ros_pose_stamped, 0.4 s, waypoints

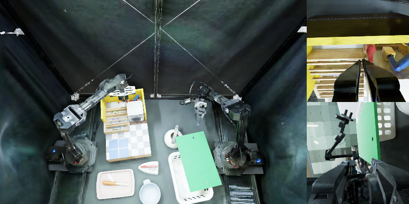R 179 -259 169, -97 22 -13, 13 -2 -99, 36. L 313 196 186, 0 1 -100, 16 -99 -1, 0. Camera -218 11 1244, 44 0 -90, 2 -100 0
right_pose: {position: {x: 0.1787, y: -0.2590, z: 0.1688}, orientation: {x: -0.587, y: -0.472, z: 0.406, w: 0.518}}
right_gripper: {position: 0.0361}
left_pose: {position: {x: 0.3126, y: 0.1963, z: 0.1862}, orientation: {x: -0.997, y: -0.082, z: 0.001, w: 0.005}}
left_gripper: {position: 0.0000}

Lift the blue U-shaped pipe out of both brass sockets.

right_pose: {position: {x: 0.1786, y: -0.2591, z: 0.1687}, orientation: {x: -0.587, y: -0.472, z: 0.407, w: 0.517}}
right_gripper: {position: 0.0358}
left_pose: {position: {x: 0.3125, y: 0.1864, z: 0.2286}, orientation: {x: -1.000, y: -0.009, z: -0.027, w: -0.010}}
left_gripper: {position: 0.0150}
